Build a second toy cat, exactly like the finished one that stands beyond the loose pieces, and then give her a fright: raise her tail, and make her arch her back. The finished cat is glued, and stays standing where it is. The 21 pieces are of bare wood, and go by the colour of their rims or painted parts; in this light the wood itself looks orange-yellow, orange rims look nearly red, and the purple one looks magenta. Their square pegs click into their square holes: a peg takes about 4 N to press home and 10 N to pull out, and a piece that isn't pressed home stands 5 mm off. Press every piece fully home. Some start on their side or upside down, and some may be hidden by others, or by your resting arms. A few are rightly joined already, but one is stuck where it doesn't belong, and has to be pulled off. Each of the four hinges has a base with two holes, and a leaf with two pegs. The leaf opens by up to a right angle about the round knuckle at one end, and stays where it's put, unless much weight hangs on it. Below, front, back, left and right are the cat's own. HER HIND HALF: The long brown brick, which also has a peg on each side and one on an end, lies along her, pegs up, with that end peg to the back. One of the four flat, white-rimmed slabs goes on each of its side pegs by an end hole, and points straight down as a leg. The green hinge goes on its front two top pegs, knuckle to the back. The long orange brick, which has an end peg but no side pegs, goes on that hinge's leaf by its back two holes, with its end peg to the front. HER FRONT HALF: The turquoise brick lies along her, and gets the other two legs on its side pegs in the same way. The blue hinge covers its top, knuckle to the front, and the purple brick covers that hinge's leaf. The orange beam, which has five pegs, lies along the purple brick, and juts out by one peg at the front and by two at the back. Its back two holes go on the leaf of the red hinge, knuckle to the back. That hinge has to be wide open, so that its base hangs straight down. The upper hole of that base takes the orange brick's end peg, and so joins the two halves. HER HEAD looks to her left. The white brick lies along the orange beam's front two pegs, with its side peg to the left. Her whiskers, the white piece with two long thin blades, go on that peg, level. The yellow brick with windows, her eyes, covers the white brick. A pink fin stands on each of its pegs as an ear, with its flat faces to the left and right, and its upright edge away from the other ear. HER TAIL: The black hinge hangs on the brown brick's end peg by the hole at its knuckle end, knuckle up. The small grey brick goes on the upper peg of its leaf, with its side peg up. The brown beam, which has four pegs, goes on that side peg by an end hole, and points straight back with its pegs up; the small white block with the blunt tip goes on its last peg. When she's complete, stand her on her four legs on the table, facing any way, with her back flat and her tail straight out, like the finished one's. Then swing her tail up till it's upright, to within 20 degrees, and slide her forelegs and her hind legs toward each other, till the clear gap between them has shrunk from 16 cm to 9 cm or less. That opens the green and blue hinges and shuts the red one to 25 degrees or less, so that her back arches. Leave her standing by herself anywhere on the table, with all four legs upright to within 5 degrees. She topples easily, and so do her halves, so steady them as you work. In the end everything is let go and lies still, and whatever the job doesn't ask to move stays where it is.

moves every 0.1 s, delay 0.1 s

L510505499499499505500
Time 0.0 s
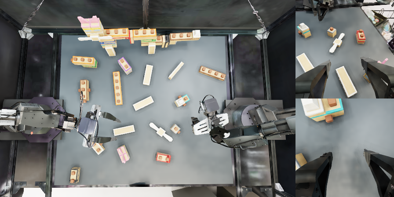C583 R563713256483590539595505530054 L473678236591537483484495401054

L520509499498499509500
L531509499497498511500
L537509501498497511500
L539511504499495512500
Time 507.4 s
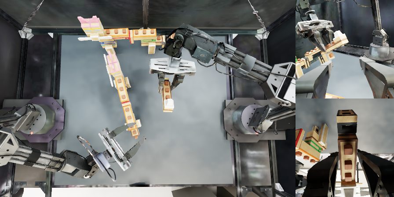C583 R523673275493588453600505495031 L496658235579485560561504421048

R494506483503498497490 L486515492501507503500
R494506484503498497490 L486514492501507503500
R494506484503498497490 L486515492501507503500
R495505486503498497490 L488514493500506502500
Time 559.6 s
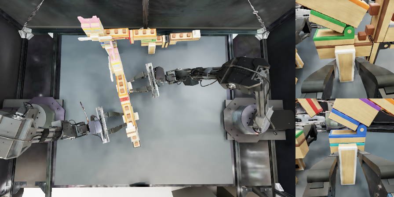C583 R479698287402499479479501598031 L479701246595519526526504403031

R500500484500496499490 L500500507499497499490
R500500485501496499490 L500501505499497499490
R500500486501496499490 L499501504499497500490
R500500486500496499490 L499501503
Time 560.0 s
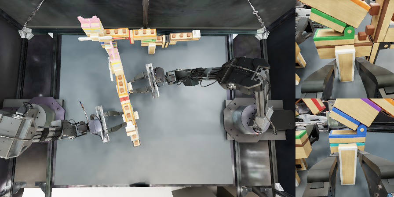C583 R479698286402498479479501598031 L479701247594519527527504404031

R500500486500496499490 L500501503
R500500486501496499490 L500501503
R500500486501496499490 L500501503
R500500486501496499490 L500501503
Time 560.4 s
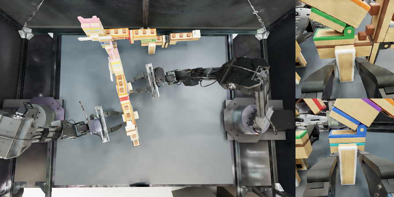C583 R479698286402499479479501598031 L478701247594519527527504404031

R500500488500496500490 L500500503
R500500490 L501500503
R499500492 L501500503
R500500497 L501500502
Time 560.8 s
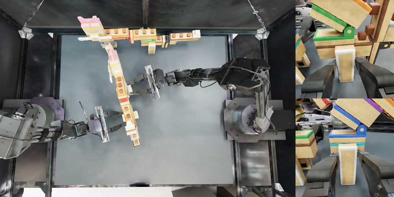C583 R479698283403499475475501597031 L478701247594519528528504404031

R500500502 L500501502
R500500504
R500500504
R500500504
R500500504
R500500503
R500500503
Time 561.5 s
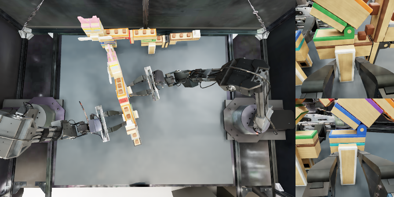C583 R479698282403499474474501597031 L478701247594519528528503404031

R500500502
R500500502
R501501502500501500519 L500500500501500500519
R501501502500501500519 L500500500501500500519
R500500502500501500516 L500500499500500500516
R500501503 L501499494
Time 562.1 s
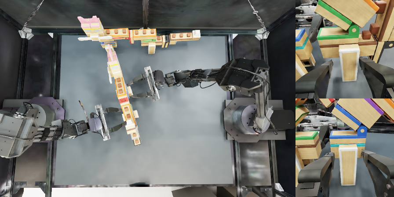C583 R479697282403498474474501597047 L478702249593520531531503405047

R501502502 L501498492
R501501502 L501497494
R501501502 L501498494
R506501503 L496496495
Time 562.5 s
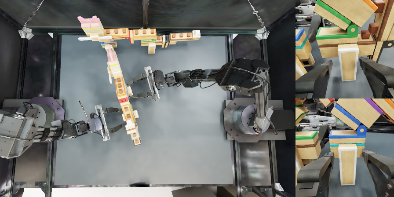C583 R479698282403499475475501597048 L478702249593520530530503405048

R512500505 L491494494
R511498505 L490494496
R512493507 L488493498500500498500
R513488506502500502500 L487491500
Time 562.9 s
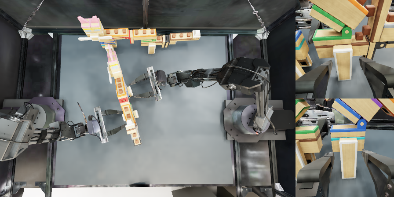C583 R482700282403500475475503597048 L477700246594518529529503404048

R511486506502500503500 L488492500499500498500
R508482504502500504500 L491490500498500497500
R505479503503500504500 L492488500498500497500
R504477502503500504500 L493486499498500496500
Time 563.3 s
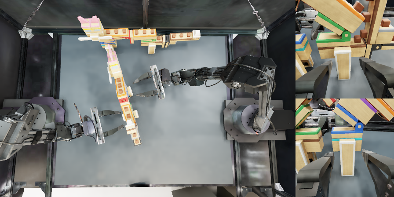C583 R485697283403499475475501597048 L475697245595515528529501404048

R503477502503500504500 L495485500498500496500
R502479502503500504500 L495485500498500496500
R502480501502500504500 L496485501498499496500
R502484502502500503500 L496491501498499497500
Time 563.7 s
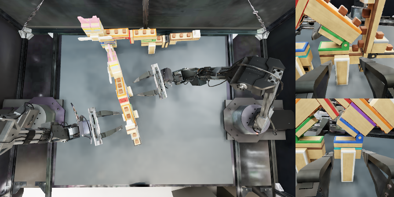C583 R486691283403497474474498597048 L474691245595511528528497404048

R501489502 L496495501
R501493502 L496497502
R501494502 L496497502499500500500
R501494502 L497498501
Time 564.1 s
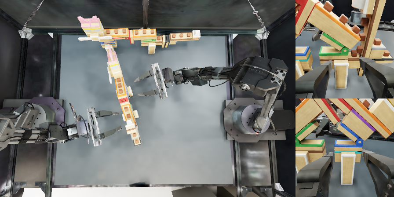C583 R486689283404495474474496597048 L474688244596507528529494404048

R501494502 L497499502500500500500
R501496503 L497499502
R500498502 L497498502500500499500
R500498501 L497497502
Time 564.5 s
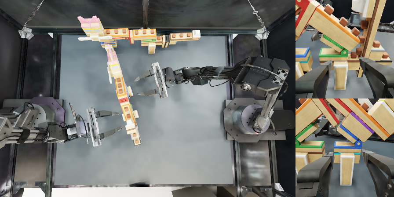C583 R487688283404495474474496597048 L474687244596507528528493404048

L497497502
L497498502500500500500
L497499502
L497499502500500500500
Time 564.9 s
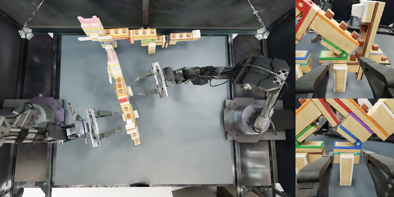C583 R487688283404495474474495597048 L474685244596505528528492404048

L497500502
L496501501
L496502502
L496502502
L497502502
L497502502
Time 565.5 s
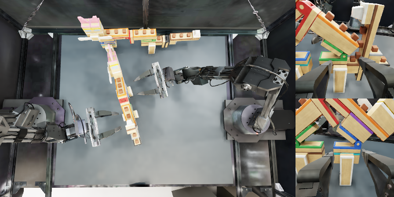C583 R487687283404495474474495597048 L474684244596505528528491404048

L498502502
L498501501
hold
hold
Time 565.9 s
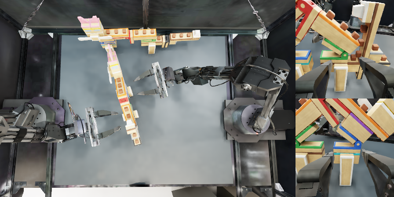C583 R487687283404494474474495597048 L473685244596505528528492404048

hold
hold
hold
hold
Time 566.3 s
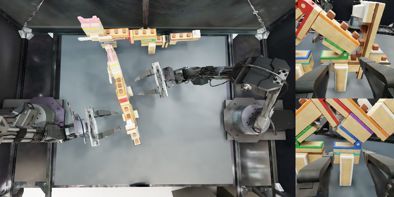C583 R487687283404494474474495597048 L473685245596505528528492404048

hold
hold
hold
hold
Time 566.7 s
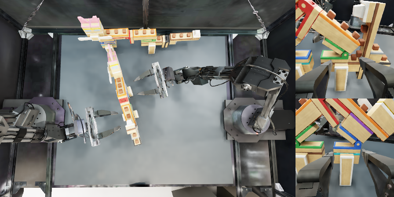C583 R487687283404494474474495597048 L473685245596505528528492404048

hold
hold
hold
hold
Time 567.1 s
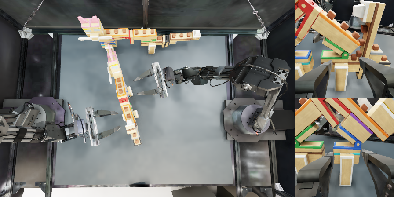C583 R487687283404494474474495597048 L473685245596505528528492404048

done
